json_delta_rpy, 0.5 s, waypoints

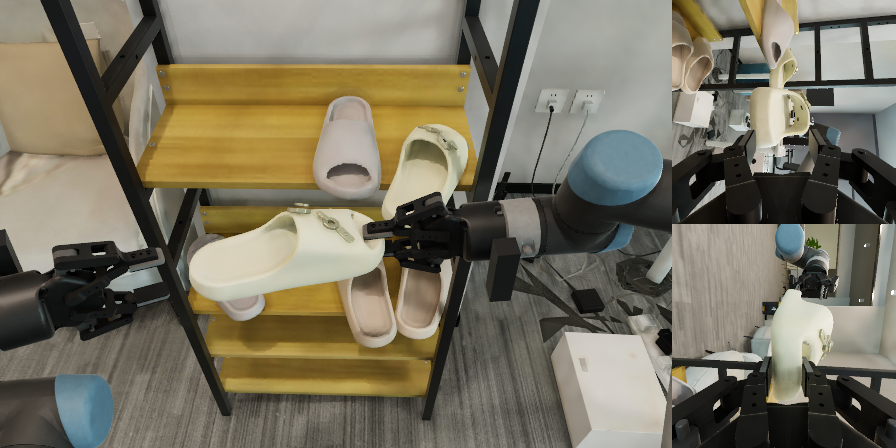R 591 -42 911, -4 99 -11, -1 11 99, 27. L 500 220 942, 47 -87 -16, 6 -15 99, 51. Camera 151 -9 1401, 69 3 -72, 4 -100 -1

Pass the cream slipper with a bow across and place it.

{"right": {"position": {"x": 15.2, "y": 30.9, "z": -3.5}, "rotation": {"roll": -14.6, "pitch": -1.2, "yaw": -11.4}, "grip": 0.00}, "left": {"position": {"x": -1.6, "y": 15.1, "z": 2.2}, "rotation": {"roll": 0.6, "pitch": 0.3, "yaw": 13.4}}}
